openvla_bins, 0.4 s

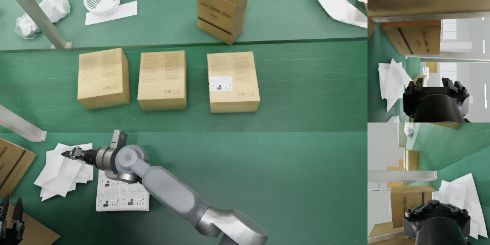R -409 107 849, -89 -1 46, 41 42 81, 2. L -483 218 705, -13 -86 49, -11 -48 -87, 49. Camera 872, -9 -39 -92

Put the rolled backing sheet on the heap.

132 131 133 128 127 128 60 128 128 128 128 128 128 124
